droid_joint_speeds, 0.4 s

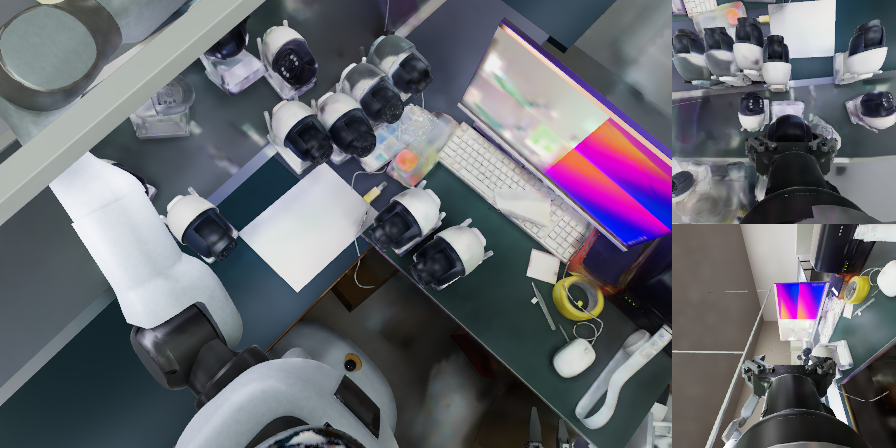R joints -149 30 59 116 123 -20 -51, 294 -275 315, 76 64 7, 5 5 -100, 102. L joints 94 32 -25 -68 -21 -20 69, 423 679 335, 1 17 -98, -99 11 1, 100. Camera 117 67 1182, 19 18 -96, 68 -73 0

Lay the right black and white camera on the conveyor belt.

[0.00, 0.00, 0.00, 0.00, 0.00, 0.00, 0.00, 0.00, 1.16, -0.07, -0.38, 0.95, -0.20, -0.39, -0.34, 0.41]
